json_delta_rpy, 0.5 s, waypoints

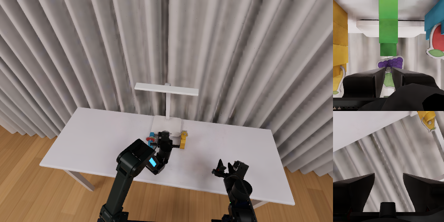R 258 -249 230, 96 2 -29, 11 90 41, 48. L 455 46 121, 96 -3 -28, 3 100 0, 10. Camera -80 12 983, 65 4 -76, 7 -100 1

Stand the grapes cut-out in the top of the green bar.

{"right": {"position": {"x": 0.0, "y": 0.0, "z": 0.1}, "rotation": {"roll": 0.0, "pitch": -0.1, "yaw": 0.0}}, "left": {"position": {"x": -0.6, "y": 0.3, "z": -12.6}, "rotation": {"roll": 0.1, "pitch": 0.1, "yaw": -0.1}, "grip": 0.00}}
